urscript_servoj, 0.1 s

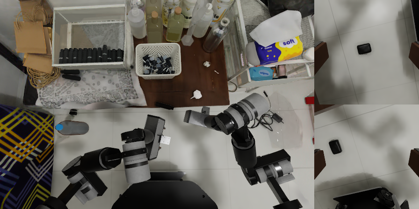R joints 149 -103 -111 -76 12 131 46, 554 -139 102, 9 -2 -100, -26 -97 0, 74. L joints -126 -109 147 -97 -35 115 25, 482 19 107, -6 -27 -96, -97 23 0, 74. Torso joints 203. Base. Camera 513 35 816, 15 0 -99, 0 -100 0
servoj([2.6005, -1.7934, -1.9455, -1.3341, 0.2099, 2.2803, 0.7955]) # right
rq_move(0) # right
servoj([-2.2005, -1.9051, 2.5615, -1.6901, -0.6110, 2.0074, 0.4374]) # left
rq_move(0) # left
set_torso([0.203])
set_base([0.000, 0.000, 0.0000])

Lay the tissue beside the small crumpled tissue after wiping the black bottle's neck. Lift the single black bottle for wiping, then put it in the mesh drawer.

set_base([0.010, -0.002, 0.0000])
